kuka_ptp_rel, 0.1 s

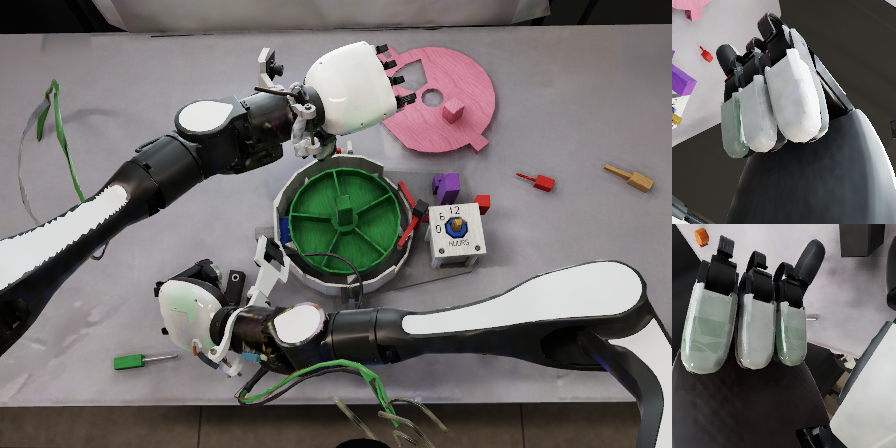R joints -26 -106 64 -84 -17 -40, 331 174 30, 18 -2 -98, -16 -99 -1, 43, tips 32 104 74, 36 38 80, 25 72 2, 41 69 -11, 56 66 -23. L joints 17 -80 84 74 -22 11, 536 -9 153, -11 -35 -93, 43 -86 27, 79, tips 24 -127 76, 29 -24 86, 11 -76 7, 25 -76 -5, 41 -76 -18. Camera 149 -4 856, 33 4 -94, 1 -100 -3

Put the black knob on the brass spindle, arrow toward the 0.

R: PTP_REL {A1 -0.33, A2 -0.32, A3 0.60, A4 -0.92, A5 0.29, A6 0.75}
R: GRIP(40.2)
L: GRIP(78.2)
